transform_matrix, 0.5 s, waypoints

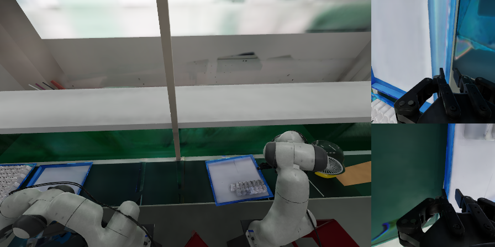R 419 -538 34, 10 48 -87, -9 88 47, 24. L 180 1148 33, 44 2 -90, -90 -2 -44, 24. Camera -100 75 1142, 69 -2 -72, -3 -100 -1
right matrix: -0.991 -0.089 0.103 0.419 -0.029 0.877 0.480 -0.538 -0.133 0.472 -0.871 0.034; gripper: 0.024
left matrix: 0.032 -0.896 0.442 0.180 -0.999 -0.024 0.024 1.148 -0.011 -0.443 -0.896 0.033; gripper: 0.024

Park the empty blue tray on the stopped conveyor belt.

right matrix: -0.991 -0.087 0.103 0.419 -0.030 0.888 0.459 -0.540 -0.131 0.452 -0.882 0.027; gripper: 0.025
left matrix: 0.041 -0.899 0.436 0.187 -0.999 -0.021 0.050 1.156 -0.036 -0.437 -0.899 0.022; gripper: 0.025
